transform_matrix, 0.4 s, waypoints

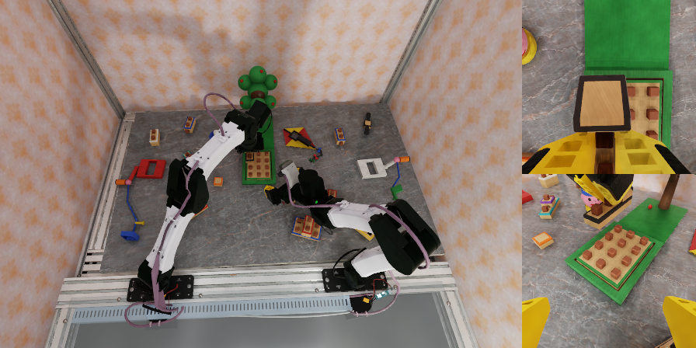R 316 -87 98, 72 53 -45, 60 -80 0, 93. L 456 13 106, 36 -2 -93, -1 -100 1, 13. Camera -175 4 956, 52 -3 -85, -5 -100 0
right matrix: 0.365 0.596 0.715 0.316 0.265 -0.803 0.534 -0.087 0.892 -0.005 -0.451 0.098; gripper: 0.093
left matrix: 0.931 -0.010 0.364 0.456 -0.004 -1.000 -0.017 0.013 0.364 0.015 -0.931 0.106; gripper: 0.013

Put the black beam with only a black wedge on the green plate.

right matrix: 0.369 0.591 0.718 0.316 0.262 -0.807 0.530 -0.086 0.892 -0.007 -0.452 0.099
left matrix: 0.935 -0.016 0.355 0.455 -0.010 -1.000 -0.019 0.011 0.355 0.014 -0.935 0.089; gripper: 0.000
